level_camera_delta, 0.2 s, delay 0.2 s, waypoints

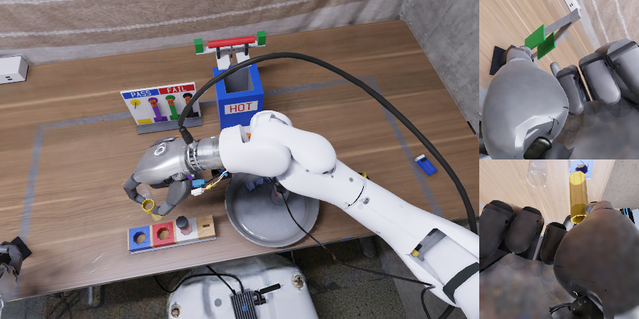R -178 577 192, -35 83 -44, 80 1 -60, 22, tips -11 -153 233, -7 -179 232, 4 -143 136, 26 -145 127, 36 -153 115. L -522 658 105, -71 31 63, 67 1 74, 39, tips -51 146 225, -49 193 226, -16 144 127, 5 147 123, 21 152 116. Camera 763, 0 89 46, 100 0 0

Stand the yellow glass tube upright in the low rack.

R440571475498496501486t500501500i500500500 L501500500500500499503t500500500i500499500r500500500
